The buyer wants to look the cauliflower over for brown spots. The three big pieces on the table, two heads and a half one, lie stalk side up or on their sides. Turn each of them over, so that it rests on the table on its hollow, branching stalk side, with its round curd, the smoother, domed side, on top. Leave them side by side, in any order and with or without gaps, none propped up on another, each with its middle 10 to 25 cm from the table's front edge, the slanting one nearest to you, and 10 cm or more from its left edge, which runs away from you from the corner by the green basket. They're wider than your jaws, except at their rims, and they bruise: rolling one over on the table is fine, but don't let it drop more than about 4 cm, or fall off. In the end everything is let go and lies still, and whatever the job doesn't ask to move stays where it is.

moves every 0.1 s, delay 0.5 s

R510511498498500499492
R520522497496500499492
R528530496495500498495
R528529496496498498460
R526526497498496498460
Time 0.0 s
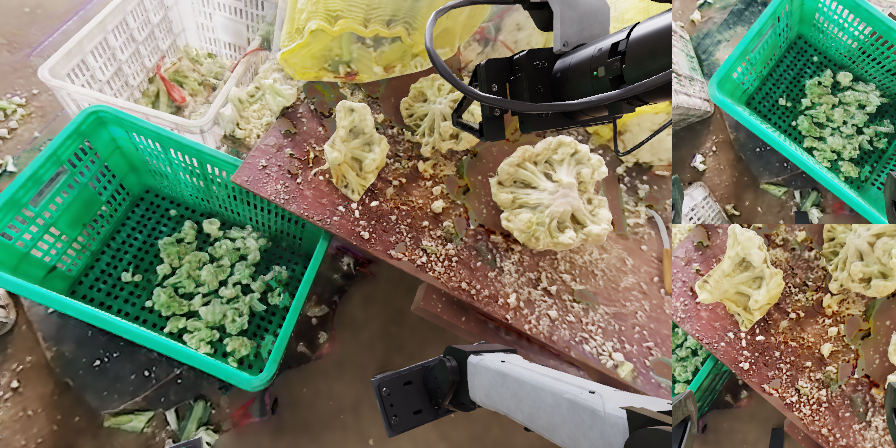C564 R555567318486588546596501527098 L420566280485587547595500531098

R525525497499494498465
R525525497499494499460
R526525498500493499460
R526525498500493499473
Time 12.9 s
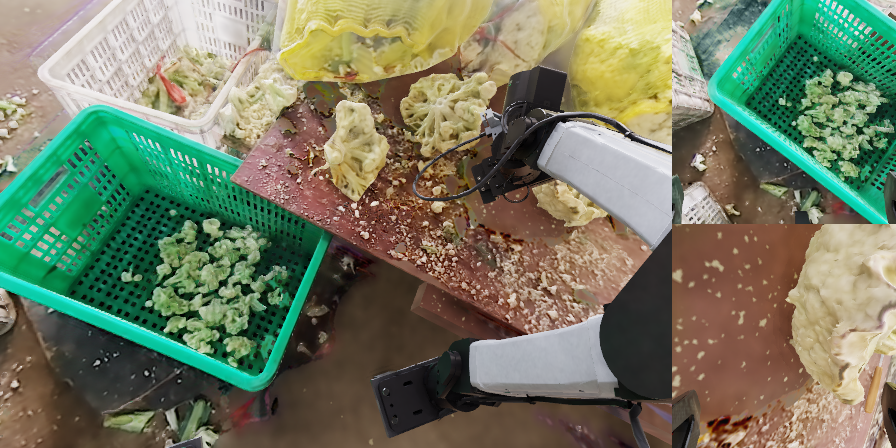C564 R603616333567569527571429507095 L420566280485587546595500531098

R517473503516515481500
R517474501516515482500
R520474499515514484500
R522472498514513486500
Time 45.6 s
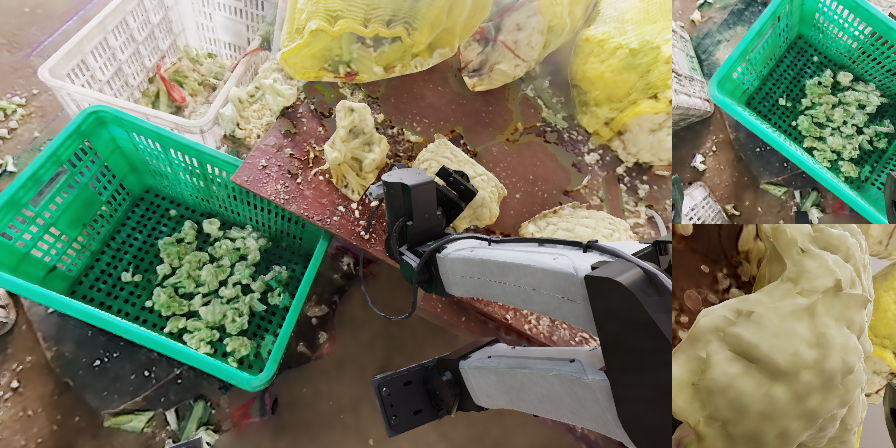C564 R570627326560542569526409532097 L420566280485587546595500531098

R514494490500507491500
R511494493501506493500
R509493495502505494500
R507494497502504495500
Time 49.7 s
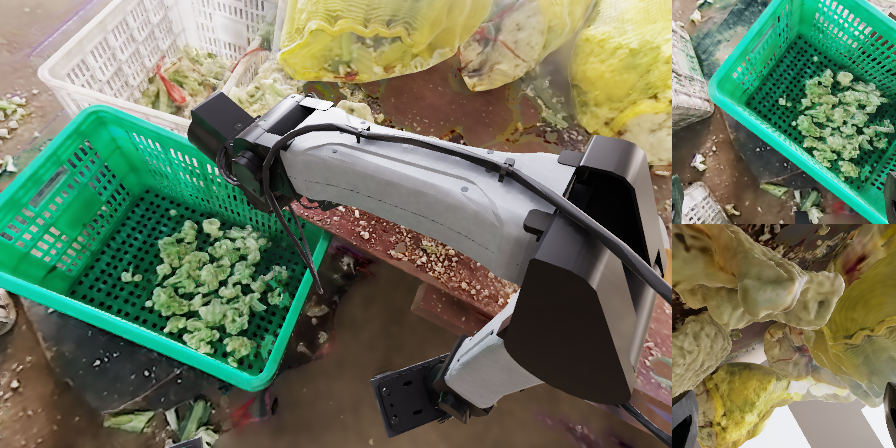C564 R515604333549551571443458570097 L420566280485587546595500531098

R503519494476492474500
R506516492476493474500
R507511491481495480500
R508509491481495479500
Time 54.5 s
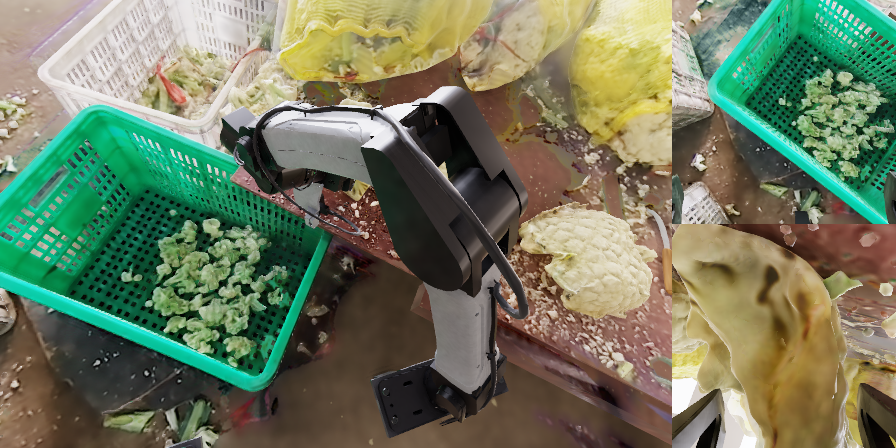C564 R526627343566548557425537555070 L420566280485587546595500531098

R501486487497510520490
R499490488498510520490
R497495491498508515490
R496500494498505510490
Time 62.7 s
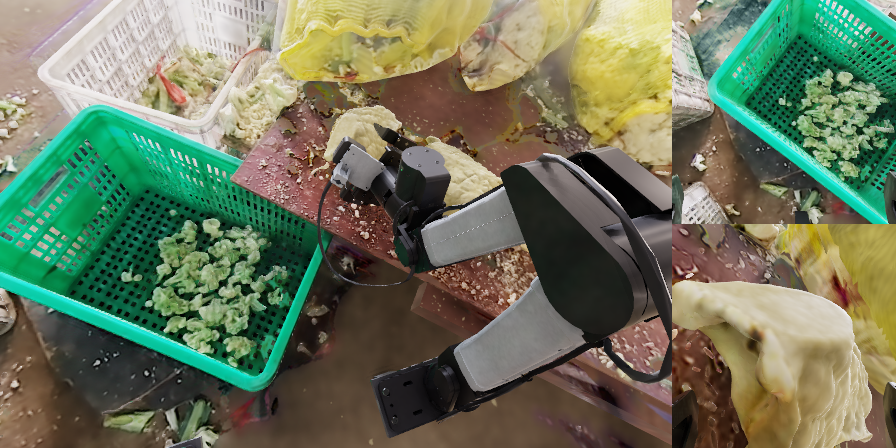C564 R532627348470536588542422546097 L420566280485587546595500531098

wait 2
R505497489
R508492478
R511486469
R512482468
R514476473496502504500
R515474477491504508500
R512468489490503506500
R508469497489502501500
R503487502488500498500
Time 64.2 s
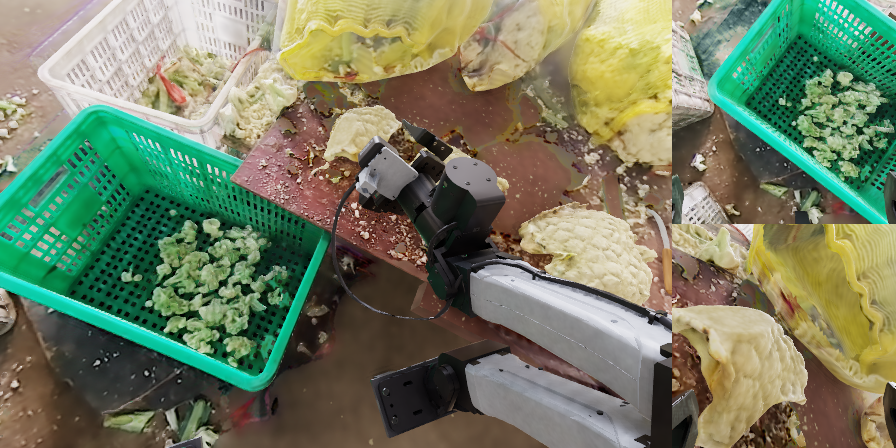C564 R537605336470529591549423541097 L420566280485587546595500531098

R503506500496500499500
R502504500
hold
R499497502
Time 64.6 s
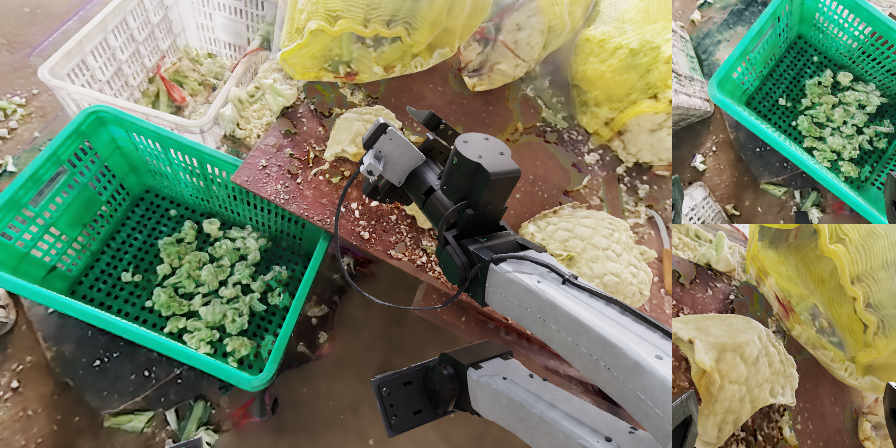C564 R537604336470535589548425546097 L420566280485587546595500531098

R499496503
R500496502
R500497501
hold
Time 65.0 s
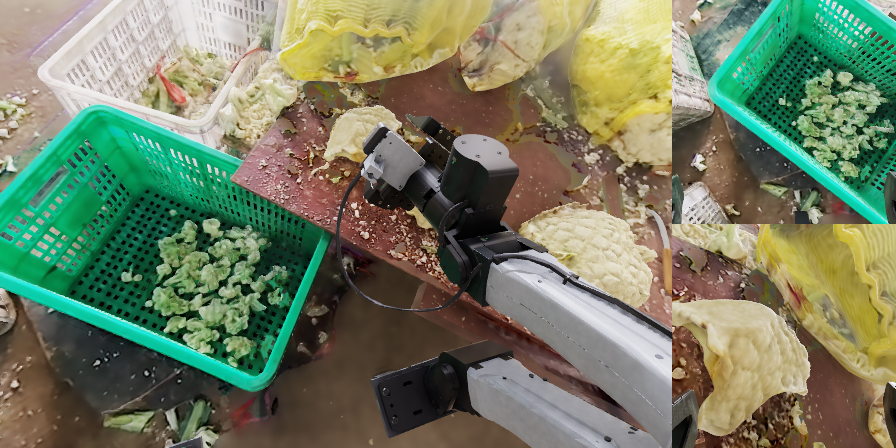C564 R538607336470539587548427549097 L420566280485587546595500531098

hold
hold
hold
hold
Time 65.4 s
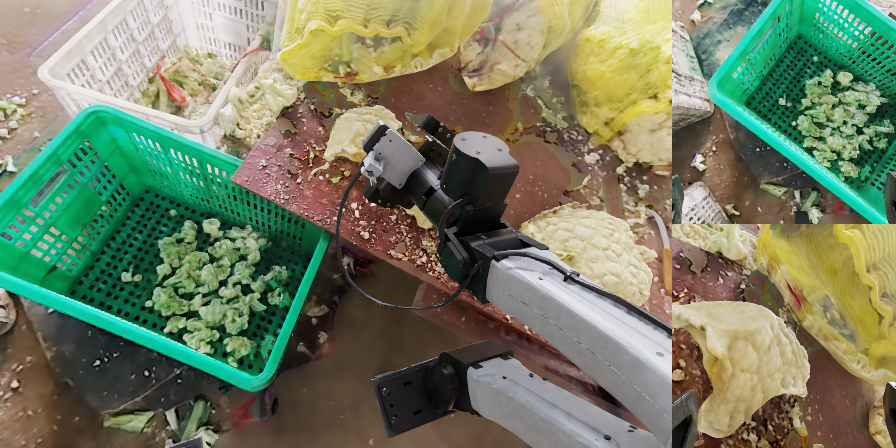C564 R538606336470539587548427549097 L420566280485587546595500531098

hold
hold
hold
hold
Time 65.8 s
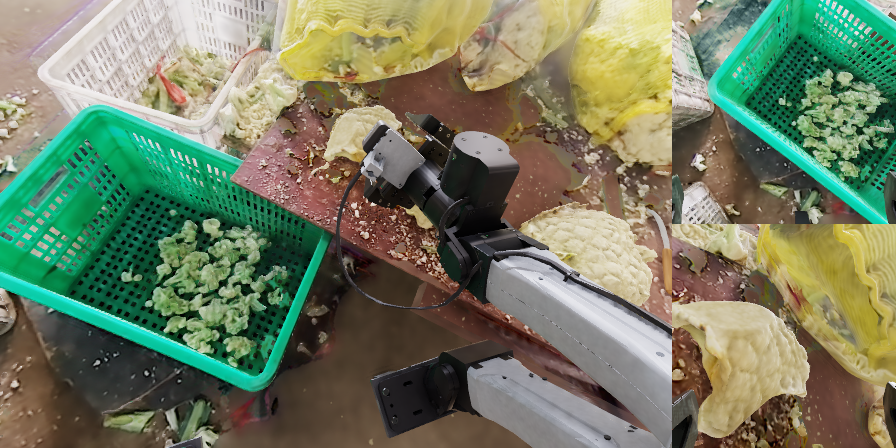C564 R538606336470539587547427549097 L420566280485587546595500531098

hold
hold
hold
hold
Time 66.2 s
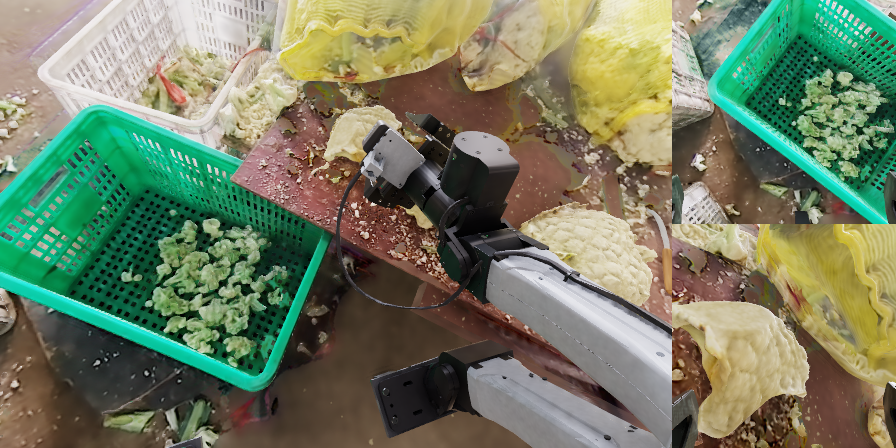C564 R538606336470539587547427549097 L420566280485587546595500531098

hold
hold
hold
hold
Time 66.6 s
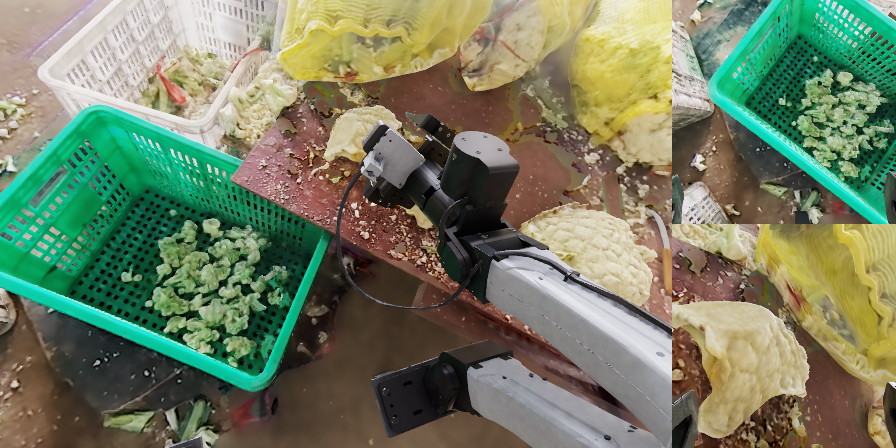C564 R538606336470539587547427549097 L420566280485587546595500531098

done
